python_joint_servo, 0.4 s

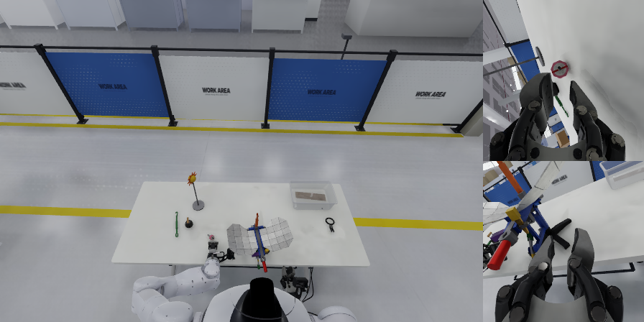R joints -101 -44 38 -111 -30 27 -54, 310 -176 148, 99 13 2, 13 -91 -39, 27. L joints 44 -49 -1 -90 113 13 -59, 477 222 34, 88 9 -46, -46 5 -89, 22. Camera -101 44 1323, 70 2 -71, 3 -100 0
right.servo_j([-1.767, -0.766, 0.667, -1.942, -0.530, 0.473, -0.946])
right.gripper.move(0.027)
left.servo_j([0.772, -0.858, -0.013, -1.567, 1.981, 0.235, -1.022])
left.gripper.move(0.022)

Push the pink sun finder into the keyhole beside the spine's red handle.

left.servo_j([0.751, -0.920, -0.030, -1.437, 1.955, 0.241, -0.952])
